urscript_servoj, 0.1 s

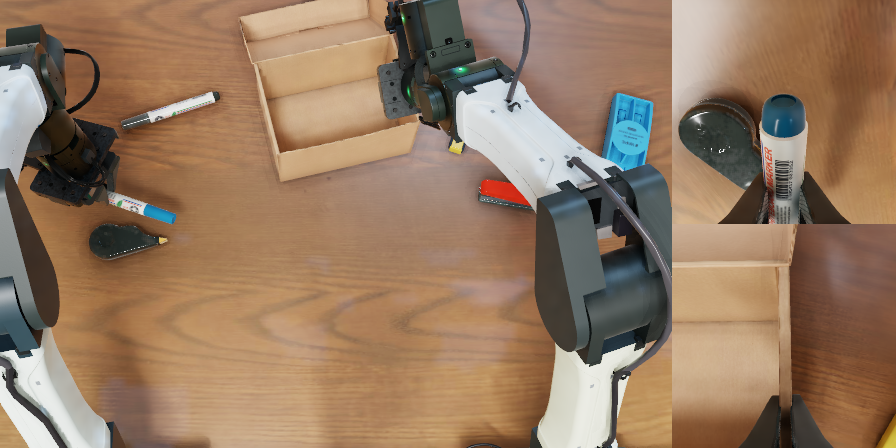R joints 18 118 85 -22 2 3, 500 -102 94, 55 13 -82, 23 -97 0, 5. L joints 9 120 88 -66 7 -59, 357 289 63, -11 -14 -98, 93 -35 -5, 14. Camera 22 23 914, 32 -3 -95, -3 -100 3
servoj([0.3171, 2.0670, 1.4814, -0.3764, 0.0382, 0.0552]) # right
rq_move(241) # right
servoj([0.1501, 2.0954, 1.5363, -1.1453, 0.1240, -1.0324]) # left
rq_move(215) # left

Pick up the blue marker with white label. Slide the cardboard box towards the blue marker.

servoj([0.3534, 1.9778, 1.3690, -0.3761, 0.1344, 0.1902]) # right
rq_move(255) # right
servoj([0.0919, 1.9786, 1.4432, -1.1168, 0.1347, -1.0900]) # left
rq_move(254) # left
